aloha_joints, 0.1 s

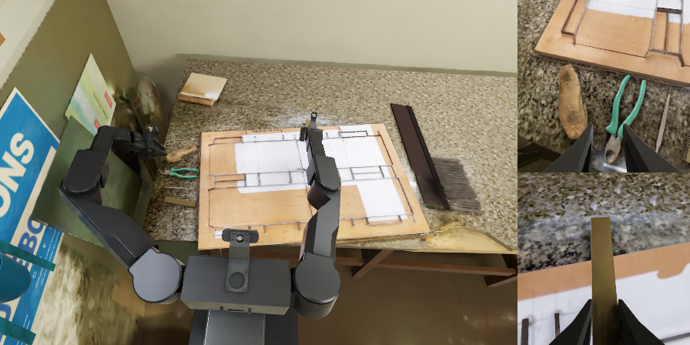R joints -77 11 81 -14 -82 -6 32, 781 -263 28, 73 -3 -69, -5 -100 -2, 23. L joints 99 -52 -113 46 74 -74 -12, 538 368 138, 27 -66 -70, -93 -37 -1, 27. Camera -184 -46 1088, 56 1 -83, 5 -100 2
[1.721, -0.914, -1.972, 0.801, 1.288, -1.298, -0.216, 0.27, -1.337, 0.192, 1.406, -0.248, -1.433, -0.101, 0.564, 0.23]

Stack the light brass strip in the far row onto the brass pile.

[1.721, -0.914, -1.972, 0.801, 1.288, -1.298, -0.216, 0.28, -1.386, 0.194, 1.406, -0.251, -1.428, -0.105, 0.587, 0.12]
